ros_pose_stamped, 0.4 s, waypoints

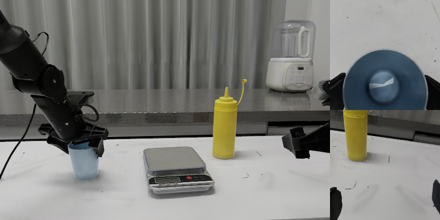R 179 -284 136, 94 5 -33, 11 -98 15, 99. L 308 189 66, 55 -16 -82, -28 -96 0, 75. Camera -285 19 291, 98 -4 -21, -4 -100 0
right_pose: {position: {x: 0.1791, y: -0.2844, z: 0.1360}, orientation: {x: 0.812, y: 0.086, z: 0.576, w: 0.030}}
right_gripper: {position: 0.0990}
left_pose: {position: {x: 0.3084, y: 0.1894, z: 0.0663}, orientation: {x: 0.944, y: -0.134, z: 0.299, w: 0.041}}
left_gripper: {position: 0.0746}

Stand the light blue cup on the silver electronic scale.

left_pose: {position: {x: 0.3064, y: 0.1886, z: 0.1238}, orientation: {x: 0.943, y: -0.138, z: 0.299, w: 0.042}}
left_gripper: {position: 0.0656}
